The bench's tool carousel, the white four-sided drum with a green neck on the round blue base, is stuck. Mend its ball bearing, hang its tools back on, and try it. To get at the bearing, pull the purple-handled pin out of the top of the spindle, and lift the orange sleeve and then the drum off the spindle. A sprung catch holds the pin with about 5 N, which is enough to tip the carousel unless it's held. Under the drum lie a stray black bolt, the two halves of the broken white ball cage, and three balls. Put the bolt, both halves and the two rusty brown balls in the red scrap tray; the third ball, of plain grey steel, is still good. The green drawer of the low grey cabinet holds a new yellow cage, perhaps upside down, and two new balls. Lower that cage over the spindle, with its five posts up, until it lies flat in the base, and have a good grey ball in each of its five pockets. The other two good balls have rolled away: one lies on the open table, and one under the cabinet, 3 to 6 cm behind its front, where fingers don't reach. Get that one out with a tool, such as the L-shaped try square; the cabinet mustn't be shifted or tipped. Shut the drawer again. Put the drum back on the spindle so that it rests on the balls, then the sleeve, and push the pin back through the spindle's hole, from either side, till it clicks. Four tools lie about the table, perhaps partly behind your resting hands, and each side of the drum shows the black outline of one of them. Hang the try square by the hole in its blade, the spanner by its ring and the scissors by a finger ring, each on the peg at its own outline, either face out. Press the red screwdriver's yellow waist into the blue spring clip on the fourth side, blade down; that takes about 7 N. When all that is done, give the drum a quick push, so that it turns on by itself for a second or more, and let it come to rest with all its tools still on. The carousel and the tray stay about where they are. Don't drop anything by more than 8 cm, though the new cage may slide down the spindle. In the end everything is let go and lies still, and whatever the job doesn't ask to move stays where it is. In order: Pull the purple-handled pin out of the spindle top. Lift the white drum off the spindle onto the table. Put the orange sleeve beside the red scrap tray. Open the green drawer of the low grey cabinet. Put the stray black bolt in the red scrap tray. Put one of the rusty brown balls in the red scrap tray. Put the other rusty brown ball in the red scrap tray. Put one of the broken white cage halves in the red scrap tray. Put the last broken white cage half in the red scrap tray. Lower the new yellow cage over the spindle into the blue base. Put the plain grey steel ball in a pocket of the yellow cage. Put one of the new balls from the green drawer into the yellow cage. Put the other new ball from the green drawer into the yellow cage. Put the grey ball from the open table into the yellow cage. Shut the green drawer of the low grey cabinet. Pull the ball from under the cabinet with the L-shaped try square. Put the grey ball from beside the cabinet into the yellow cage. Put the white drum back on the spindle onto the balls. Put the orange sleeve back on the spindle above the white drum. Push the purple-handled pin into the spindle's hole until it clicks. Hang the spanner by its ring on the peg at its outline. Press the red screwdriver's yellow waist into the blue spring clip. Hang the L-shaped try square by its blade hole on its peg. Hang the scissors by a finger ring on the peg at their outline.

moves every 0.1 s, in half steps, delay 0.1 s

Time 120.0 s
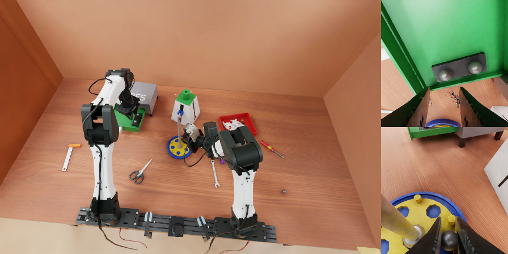C557 R490728384424548544550500586017 L430714404504600497546501589032

R502504498 L510532488
R502504498 L510560479494500501500
R502506498 L507570476488500501500
R502504498 L505566476486500501500
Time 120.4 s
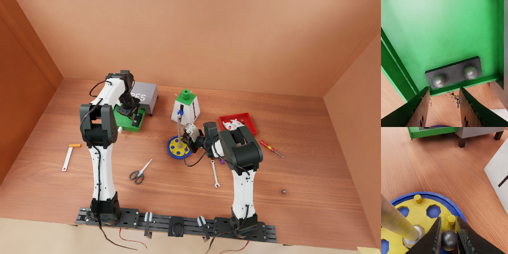C557 R490728384424548544550500586017 L430717405505600502546496589032

R502504498 L506552480486500501500
R502506498 L506548478486500501500
R502504498 L506546478486500501500
R502504498 L506546478486500501500
